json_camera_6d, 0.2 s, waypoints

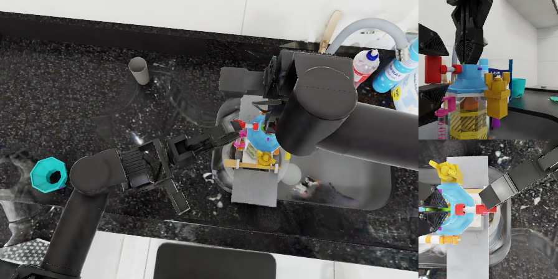R 140 -32 721, -1 30 95, 12 -95 30, 4. L 61 -21 737, 92 -38 12, 0 30 95, 41. Camera 884, 0 -31 -95
{"right": {"position": [0.140, -0.032, 0.721], "rotation": [-0.992, -0.121, 0.024, 0.122, -0.946, 0.300], "gripper": 0.004}, "left": {"position": [0.061, -0.021, 0.737], "rotation": [0.403, 0.872, -0.277, -0.001, 0.303, 0.953], "gripper": 0.041}}

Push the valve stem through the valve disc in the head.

{"right": {"position": [0.140, -0.032, 0.721], "rotation": [-0.992, -0.120, 0.025, 0.122, -0.946, 0.301], "gripper": 0.010}, "left": {"position": [0.063, -0.022, 0.735], "rotation": [0.404, 0.872, -0.277, 0.002, 0.302, 0.953], "gripper": 0.026}}
